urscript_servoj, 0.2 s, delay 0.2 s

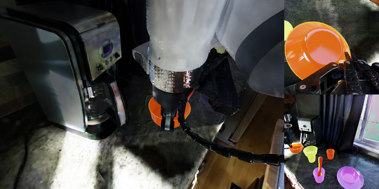R joints -10 -5 52 -133 -13 126 19, 389 286 124, 10 -23 -97, -50 83 -25, 4. Camera 258 540 422, 52 -60 -61, -75 -67 2
servoj([-0.1772, -0.0935, 0.9063, -2.3238, -0.2316, 2.1943, 0.3254])
rq_move(243)

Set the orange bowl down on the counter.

servoj([-0.1784, 0.0718, 0.9038, -2.3510, -0.4303, 2.3063, 0.4986])
rq_move(255)
